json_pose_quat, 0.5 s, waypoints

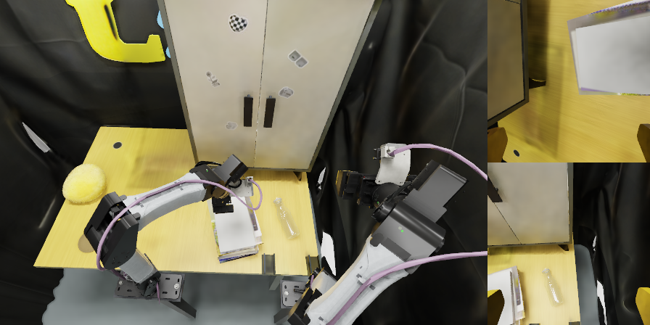R 188 -305 619, 83 -1 -56, -1 -100 0, 94. L 292 43 327, 44 -5 -90, -89 -15 -43, 94. Camera -140 -31 1123, 57 2 -82, 5 -100 2
{"right": {"position": [0.188, -0.305, 0.619], "rotation": [0.004, 0.883, -0.004, 0.469], "gripper": 0.094}, "left": {"position": [0.292, 0.043, 0.327], "rotation": [0.130, -0.734, 0.640, -0.188], "gripper": 0.094}}

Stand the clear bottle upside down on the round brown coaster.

{"left": {"position": [0.300, -0.073, 0.228], "rotation": [0.184, -0.504, 0.831, -0.148]}}
